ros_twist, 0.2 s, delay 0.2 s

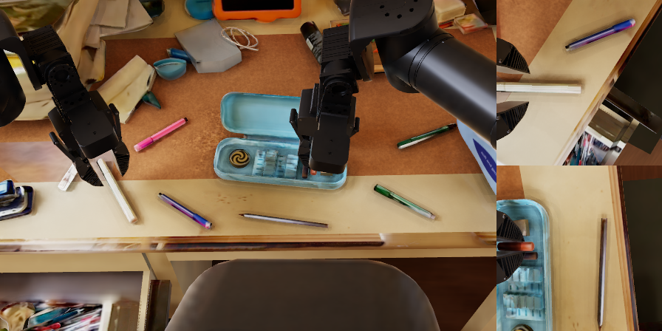R 535 -55 36, 1 9 -100, 12 99 9, 9. L 508 281 52, -15 -9 -99, -52 85 0, 32. Camera -8 7 860, 54 5 -84, 1 -100 -5

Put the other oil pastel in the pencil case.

right_twist: {linear: {x: 0.002, y: -0.001, z: -0.021}, angular: {x: 0.00, y: 0.00, z: 0.00}}
right_gripper: {position: 0.005}
left_twist: {linear: {x: -0.006, y: -0.005, z: -0.043}, angular: {x: 0.00, y: 0.00, z: 0.00}}
left_gripper: {position: 0.027}
